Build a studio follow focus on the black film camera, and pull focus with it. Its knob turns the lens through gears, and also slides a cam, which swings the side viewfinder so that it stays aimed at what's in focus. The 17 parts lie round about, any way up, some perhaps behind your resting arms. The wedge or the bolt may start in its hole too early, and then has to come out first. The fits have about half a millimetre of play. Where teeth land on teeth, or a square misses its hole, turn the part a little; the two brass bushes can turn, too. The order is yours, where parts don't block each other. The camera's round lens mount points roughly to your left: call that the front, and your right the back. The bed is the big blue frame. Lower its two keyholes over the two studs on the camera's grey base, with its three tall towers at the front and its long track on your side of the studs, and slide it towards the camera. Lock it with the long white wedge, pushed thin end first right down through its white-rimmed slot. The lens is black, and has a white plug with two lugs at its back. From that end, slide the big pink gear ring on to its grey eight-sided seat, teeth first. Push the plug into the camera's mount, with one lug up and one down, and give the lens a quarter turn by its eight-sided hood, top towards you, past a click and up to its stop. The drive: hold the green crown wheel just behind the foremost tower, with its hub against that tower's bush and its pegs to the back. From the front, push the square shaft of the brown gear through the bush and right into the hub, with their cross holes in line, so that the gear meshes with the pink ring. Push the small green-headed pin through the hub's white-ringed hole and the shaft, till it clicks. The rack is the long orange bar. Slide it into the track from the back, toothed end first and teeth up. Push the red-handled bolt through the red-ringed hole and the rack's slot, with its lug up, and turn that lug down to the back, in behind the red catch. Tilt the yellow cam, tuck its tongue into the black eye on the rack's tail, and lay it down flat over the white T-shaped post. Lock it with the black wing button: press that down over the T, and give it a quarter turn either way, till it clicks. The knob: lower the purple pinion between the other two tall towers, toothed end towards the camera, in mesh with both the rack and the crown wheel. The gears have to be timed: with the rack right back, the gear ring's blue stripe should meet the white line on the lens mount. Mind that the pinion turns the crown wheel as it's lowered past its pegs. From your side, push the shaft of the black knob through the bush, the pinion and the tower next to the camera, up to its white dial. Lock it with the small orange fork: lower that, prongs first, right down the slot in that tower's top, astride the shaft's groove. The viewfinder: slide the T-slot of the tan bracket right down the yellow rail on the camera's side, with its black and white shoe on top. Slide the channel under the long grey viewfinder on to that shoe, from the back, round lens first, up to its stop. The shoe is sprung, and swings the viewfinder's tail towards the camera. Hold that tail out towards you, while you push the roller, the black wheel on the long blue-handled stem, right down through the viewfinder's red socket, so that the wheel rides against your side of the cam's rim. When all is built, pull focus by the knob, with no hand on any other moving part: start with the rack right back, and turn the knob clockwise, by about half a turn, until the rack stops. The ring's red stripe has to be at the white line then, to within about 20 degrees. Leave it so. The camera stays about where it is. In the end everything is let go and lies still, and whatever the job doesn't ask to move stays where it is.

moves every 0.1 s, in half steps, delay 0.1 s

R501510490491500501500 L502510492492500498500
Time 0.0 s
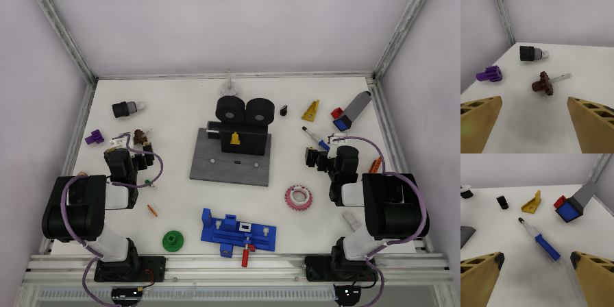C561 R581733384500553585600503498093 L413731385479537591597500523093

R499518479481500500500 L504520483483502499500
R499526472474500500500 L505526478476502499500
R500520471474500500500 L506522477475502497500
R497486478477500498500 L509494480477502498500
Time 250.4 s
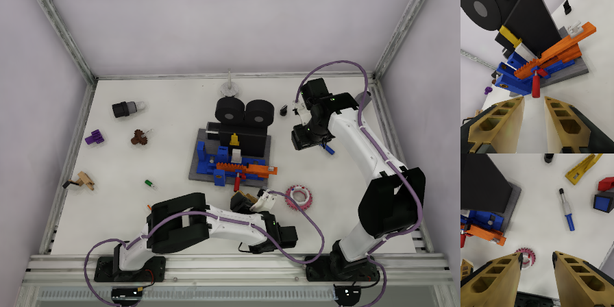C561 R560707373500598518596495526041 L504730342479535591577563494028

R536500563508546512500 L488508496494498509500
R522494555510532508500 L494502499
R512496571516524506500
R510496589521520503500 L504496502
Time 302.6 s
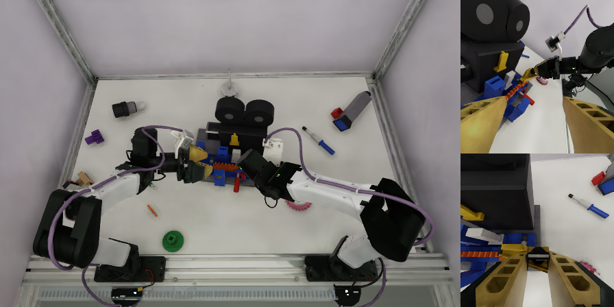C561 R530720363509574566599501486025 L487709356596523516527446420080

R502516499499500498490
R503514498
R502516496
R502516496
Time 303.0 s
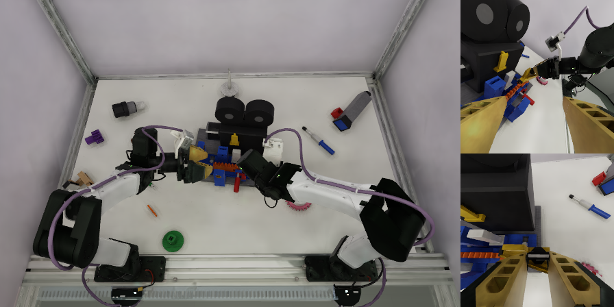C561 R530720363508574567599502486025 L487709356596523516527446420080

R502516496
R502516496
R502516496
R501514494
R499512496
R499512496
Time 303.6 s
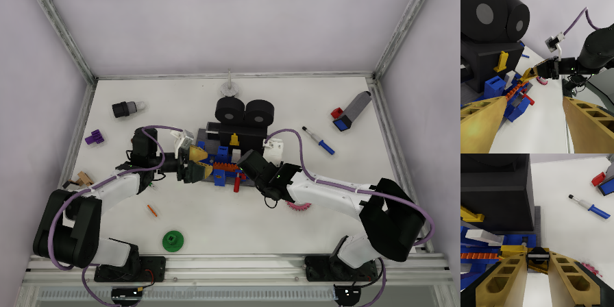C561 R530720363509573567599502486025 L487709356596523516527446420080

R501512494
R501512494
R501512494
R501512494
R501512494
R501512494
R501512494
R501512494
R501502494493498497490
R503492493493500497490
R503496493493500497490
R503498493493500497490
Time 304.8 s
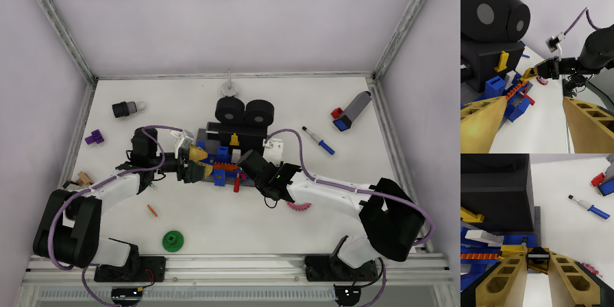C561 R531720363509574567599501486025 L487709357596523517527446421080

R501492497
R501482502
R501482502
R501482502
R501484502
R499484503
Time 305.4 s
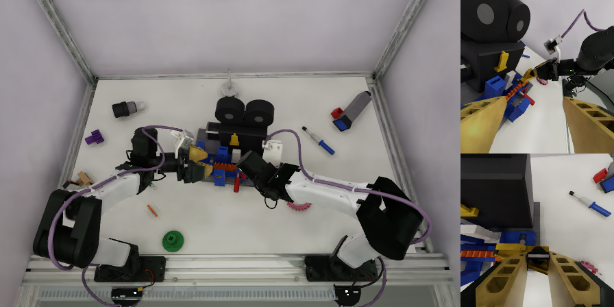C561 R531722362509575565599499486025 L487709357596523517527446421080

R499486503
R498490501
R498496501
R498498504505500504490
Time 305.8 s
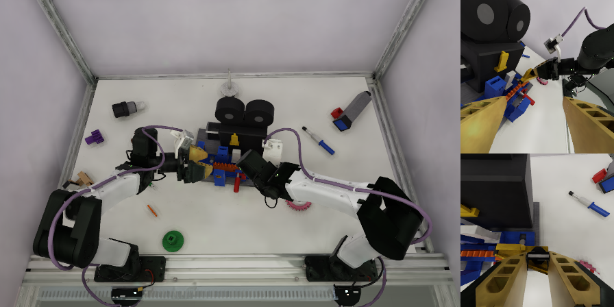C561 R531721362510576564599499486025 L487709357596523517527446421080

R499500503
R500504500503500501490
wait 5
R501504502
hold
hold
hold
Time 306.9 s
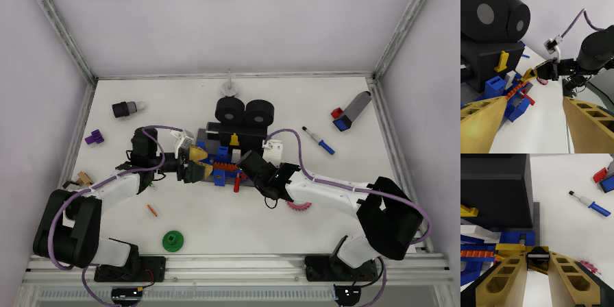C561 R531722362510576565599499486025 L487709357596523517527446421080

hold
hold
R501502502
R498504501
R501510497497500499490
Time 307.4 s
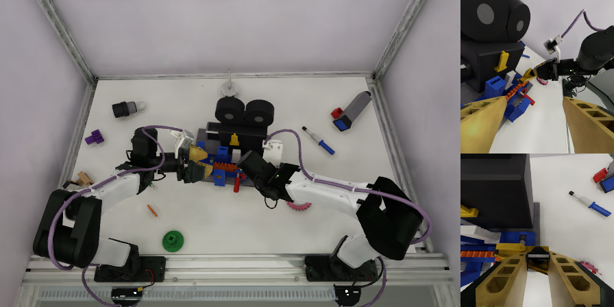C561 R531722362509575565599500486025 L487709357596523517527446421080

R501514494496498498490
R503516493
R505520490492498495490
R506526487490498495490
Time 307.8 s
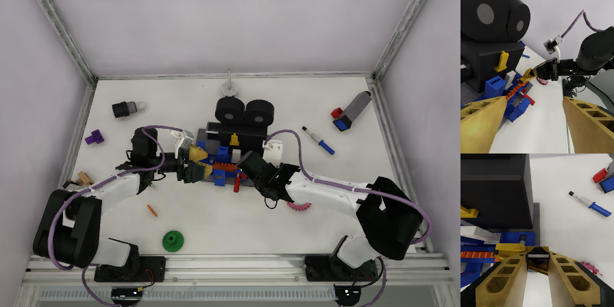C561 R531722363509575566599500486025 L487709357596523517527446421080

R507528486488498493490
R509530485488498493490
R509530485488498493490
R507530486488498493490
R507530486488498493490
R507530486488498493490
R507528486488498493490
R507528486488498493490
R507528486488498493490
R507528486488498493490
R507528486488498493490
R507528486488498493490
R507528486488498493490
R507528486488498493490
R507528486488498493490
R493522490490482495490
R478516495492468495490
R477516494493452497490
R477516491492442498490
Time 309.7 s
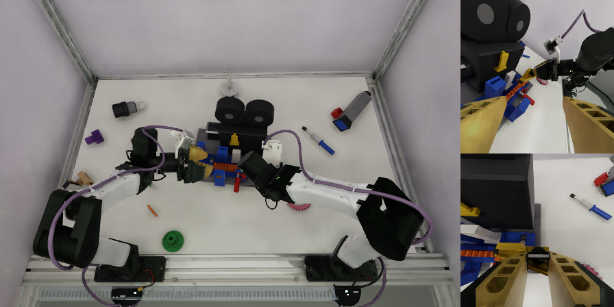C561 R531722363508574567600498491025 L487709357596523517527446421080

R480518487488436500490
R479518485487432499490
R481518481489430498490
R480518480491430497490
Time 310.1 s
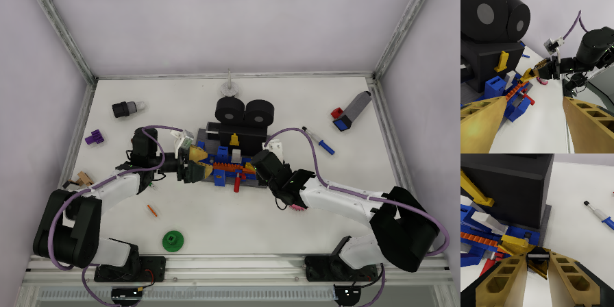C561 R530722363491574567599499514025 L487709357596523517527446421080

R481520479491428497490
R482520476491428497490
R483520473491428497490
R484520472492428495490
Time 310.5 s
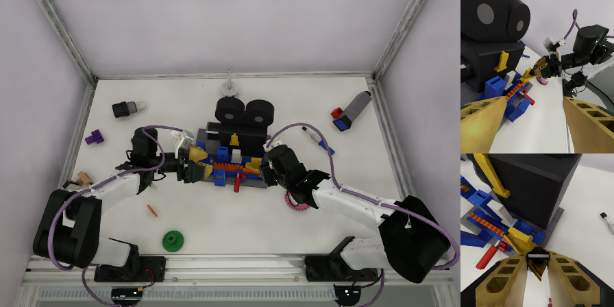C561 R530722364474575561592499540025 L487709357596523517527446421080

R486522471493430497490
R488522467493430497490
R490522466493430497490
R492522465492432495490
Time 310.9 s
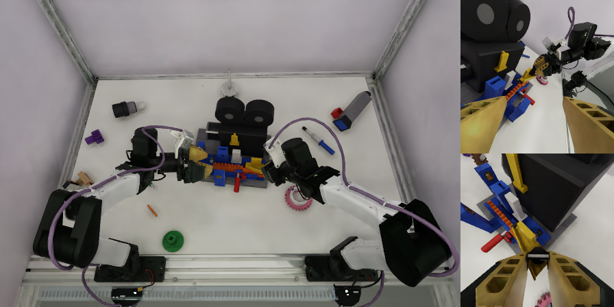C561 R530722363458575552577500564025 L487709357596523517527446421080

R494524466492432495490
R494522466491434494490
R496524464490434495490
R498524463488436493490
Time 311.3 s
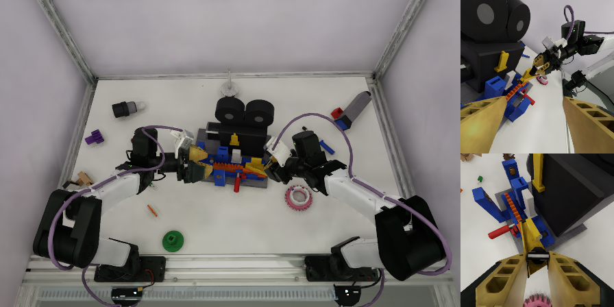C561 R529722363445573540558499582025 L487709357596523517527446421080

R499524462488436493490
R501524461488436493490
R504524466490440492490
R506522470490442492490
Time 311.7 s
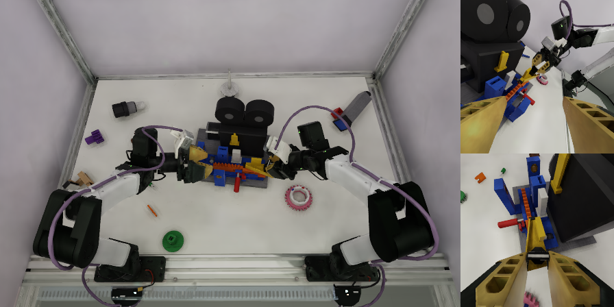C561 R529722363437574523534499594025 L487709357596523517527446421080

R507520481491458494490
R508520490493472493490
R506518494495482492490
R510516493496488493490
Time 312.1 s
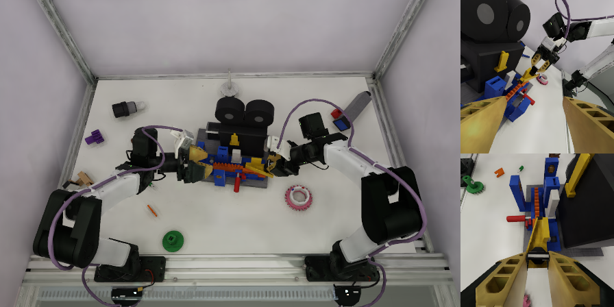C561 R529722363433574511516500599025 L487709357596523517527446421080

R512514492497492495490
R517512494498496497490
R519508492
R522508493498500497490
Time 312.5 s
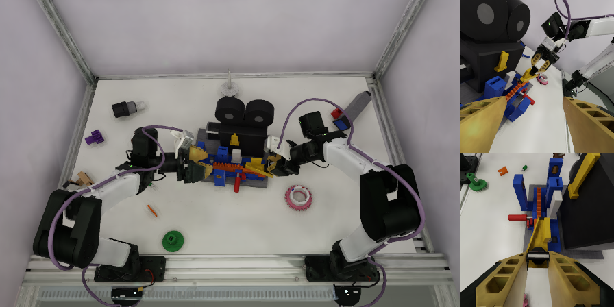C561 R529722363433574509512499599025 L487709357596523517527446421080

R524506494
R526504495498504497490
R523504495497504495490
R523504495497504495490
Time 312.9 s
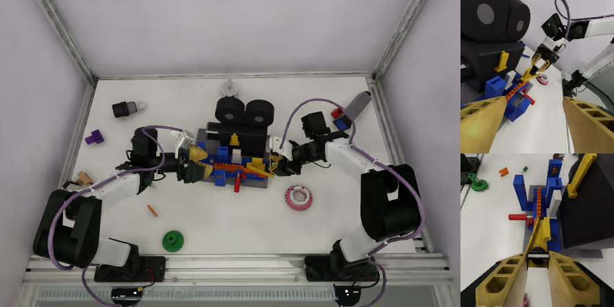C561 R530722363432572509512499599025 L487709357596523517527446421080

R520504494497502492490
R520506494497502492490
R518506495497502492490
R518504495497502492490
R517504494498502494490
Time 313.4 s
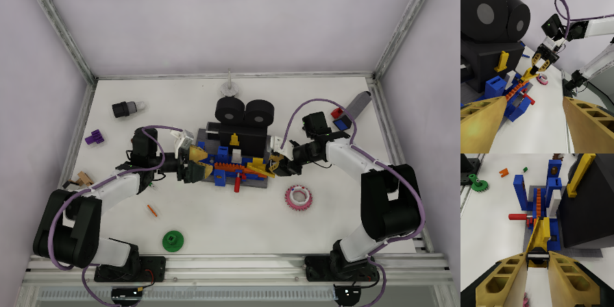C561 R530722363431572509512499599025 L487709357596523517527446421080

R515504493498502494490
R511504495498502494490
R508504495497502495490
R504504495
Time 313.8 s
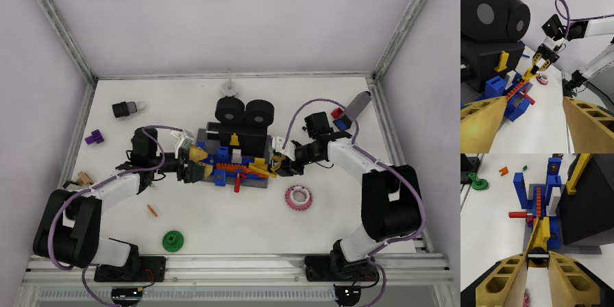C561 R532722363432573509513499599025 L487709357596523517527446421080

R502502496
R502504496
R501502497
hold
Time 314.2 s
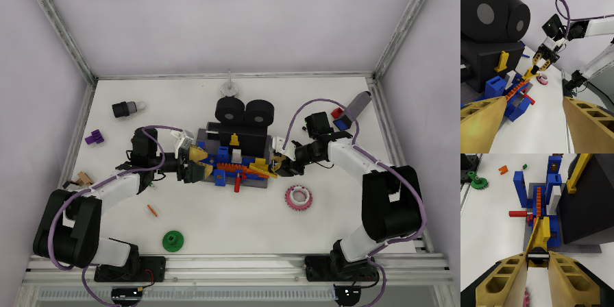C561 R532722363433573509513499599025 L487709357596523517527446421080

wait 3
R501502497499500498514 L491502515499494510500
R502502499499500498514 L484506530500488519500
R505500490496498498512 L469500556512484526491
R493480493500492512500 L459490579527484530491
R491472494503490515500 L454492580530486528495
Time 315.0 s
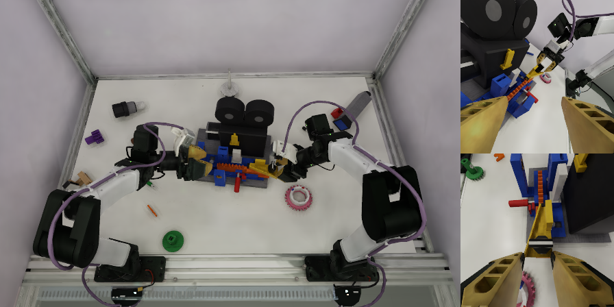C561 R536726360439579506515504599037 L485710360593530520534447422074

R498460494504490514500 L444508575527486530494
R499444503511490517500 L438520569523488532494
R502432513516490521500 L433522570522490534500
R497420533524492522500 L428522568521492536500
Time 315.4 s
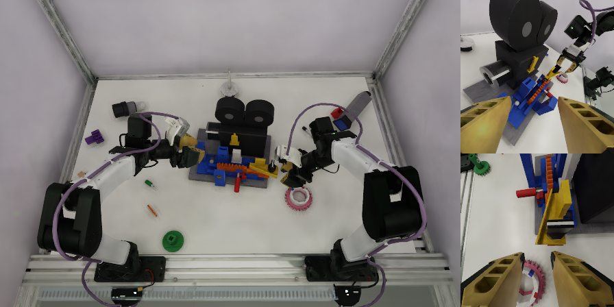C561 R540727355442581499515512598037 L477711371587539530545461420066

R492416543530494524500 L422522563521496536500
R487418549532496524500 L420522557520496537500
R481428544530496524500 L417524552517500537500
R475434538528494525500 L415524546515502538500
